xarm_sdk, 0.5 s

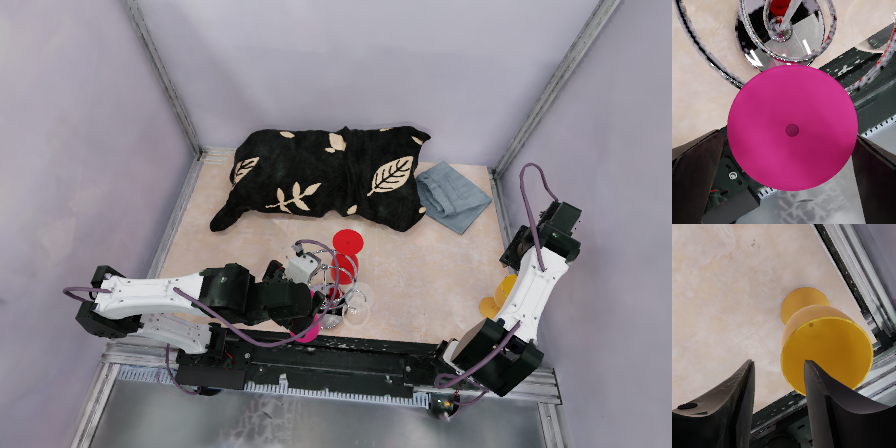R 231 -459 216, 39 -27 -88, -56 -83 0, 34. L 74 74 242, 49 -38 -79, -54 -84 6, 88. Camera -179 -30 1000, 54 3 -84, 8 -100 1
right.set_servo_cartesian([230.7, -458.5, 216.2, 179.8, -28.3, -34.2])
right.set_gripper_position(323)
left.set_servo_cartesian([74.1, 74.4, 242.5, 175.4, -37.8, -30.2])
left.set_gripper_position(842)

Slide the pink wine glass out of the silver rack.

right.set_servo_cartesian([230.5, -458.5, 216.3, 179.8, -28.4, -34.1])
right.set_gripper_position(321)
left.set_servo_cartesian([80.2, 60.5, 240.6, 174.9, -37.8, -33.2])
left.set_gripper_position(850)
